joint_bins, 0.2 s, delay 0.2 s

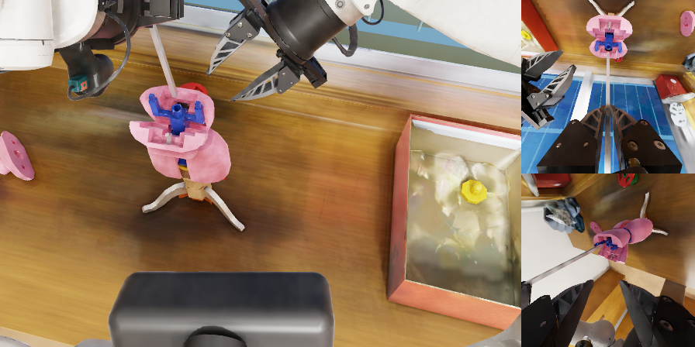R joints 28 -51 -18 -87 -131 37 -62, 389 26 392, -20 75 -63, -34 -65 -68, 45. L joints -59 -36 20 -120 4 -28 -69, 424 116 475, 70 -13 -71, 13 99 -5, 7. Camera 0 -25 854, 49 2 -87, 2 -100 -1

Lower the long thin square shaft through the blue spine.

128 128 128 128 128 128 128 142 128 128 128 127 128 125 129 0
